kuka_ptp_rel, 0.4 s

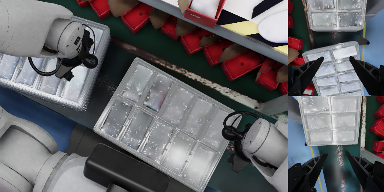R joints -117 36 94 -136 51 40 31, 245 -244 198, 0 0 -100, 100 -8 0, 60. L joints 115 53 -84 -131 -54 17 -29, 265 273 210, 0 0 -100, -100 7 0, 80. Camera 114 -10 1125, 16 8 -98, 43 -90 0

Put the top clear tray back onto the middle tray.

R: GRIP(59.8)
L: PTP_REL {A1 -0.24, A2 -1.11, A3 0.00, A4 0.28, A5 1.13, A6 0.37, A7 -0.92}
L: GRIP(79.8)
